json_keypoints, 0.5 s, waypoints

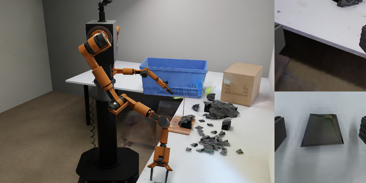R 361 -701 21, -15 -59 -79, -97 26 0, 73. L 561 402 138, 75 2 -66, 3 -100 0, 73. Base. Camera 255 -1899 987, -1 94 -34, 100 1 0
{"right": {"points": [379.6, -629.2, 115.9, 405.8, -712.4, 21.4, 316.3, -688.6, 21.0]}, "left": {"points": [470.9, 399.8, 217.8, 562.2, 356.1, 138.4, 559.5, 448.6, 138.3]}, "base": [0.0, 0.0, 0.000]}

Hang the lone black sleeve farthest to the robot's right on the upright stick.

{"right": {"points": [378.3, -631.1, 111.0, 398.2, -712.7, 16.4, 321.0, -692.1, 16.2]}, "left": {"points": [470.8, 399.9, 217.7, 562.2, 356.2, 138.5, 559.5, 448.8, 138.4]}}
